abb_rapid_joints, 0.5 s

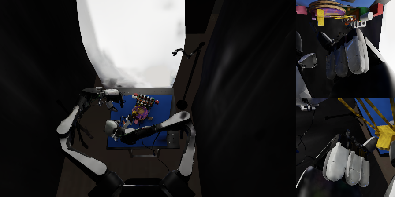R joints -6 -107 45 -60 -53 -33, 293 152 130, -9 -2 -100, -43 -90 5, 18, tips 47 96 65, 49 51 70, 27 75 4, 40 74 -11, 54 71 -26. L joints 15 -64 103 -85 61 118, 439 166 155, -73 -62 -29, 65 -76 0, 30, tips 29 -103 72, 28 -50 74, 13 -73 13, 26 -76 -3, 41 -77 -14. Camera -139 -24 1206, 53 0 -85, 0 -100 0
T_ROB_R: MoveAbsJ [-6.2,-106.7,44.6,-59.9,-52.7,-32.8], vmax, fine, tool0;
T_ROB_R: g_MoveTo 17.9;
T_ROB_R: Set_thumb [46.9,95.9,65.0];
T_ROB_R: Set_index [48.9,51.0,70.4];
T_ROB_R: Set_middle [27.2,74.8,3.5];
T_ROB_R: Set_ring [40.2,74.4,-10.9];
T_ROB_R: Set_little [53.9,71.0,-25.8];
T_ROB_L: MoveAbsJ [15.4,-64.0,102.7,-85.3,61.3,118.0], vmax, fine, tool0;
T_ROB_L: g_MoveTo 29.8;
T_ROB_L: Set_thumb [29.4,-103.3,71.9];
T_ROB_L: Set_index [28.5,-49.5,74.3];
T_ROB_L: Set_middle [13.3,-72.9,13.5];
T_ROB_L: Set_ring [26.3,-76.2,-2.5];
T_ROB_L: Set_little [41.4,-76.9,-14.5];

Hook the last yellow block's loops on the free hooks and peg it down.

T_ROB_R: MoveAbsJ [1.1,-86.6,52.5,-11.3,-31.1,-64.3], vmax, fine, tool0;
T_ROB_R: g_MoveTo 0.0;
T_ROB_L: g_MoveTo 34.8;
T_ROB_L: Set_thumb [29.6,-102.5,71.8];
T_ROB_L: Set_index [28.4,-50.0,74.1];
T_ROB_L: Set_middle [13.2,-72.9,13.4];
